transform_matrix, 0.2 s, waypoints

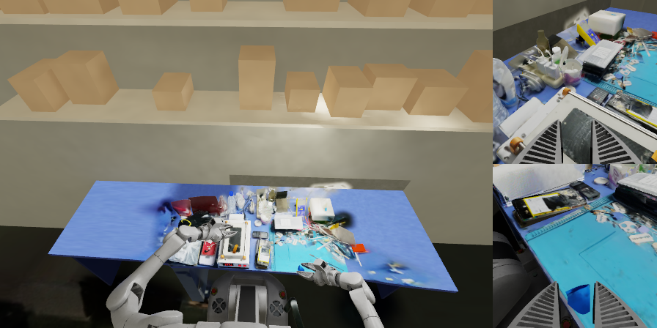R 414 -300 29, 43 57 -71, 80 -60 -1, 45. L 575 97 143, 45 -65 -61, -83 -56 0, 38. Camera -83 -12 1363, 70 3 -71, 4 -100 0
right matrix: 0.430 0.797 0.425 0.414 0.559 -0.605 0.568 -0.300 0.709 -0.006 -0.705 0.029; gripper: 0.045
left matrix: 0.347 -0.825 0.445 0.575 -0.504 -0.565 -0.654 0.097 0.791 0.003 -0.612 0.143; gripper: 0.038

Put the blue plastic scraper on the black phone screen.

right matrix: 0.428 0.795 0.430 0.415 0.564 -0.607 0.560 -0.302 0.706 0.003 -0.708 0.025; gripper: 0.044
left matrix: 0.347 -0.825 0.446 0.577 -0.504 -0.565 -0.654 0.095 0.791 0.003 -0.612 0.141; gripper: 0.029
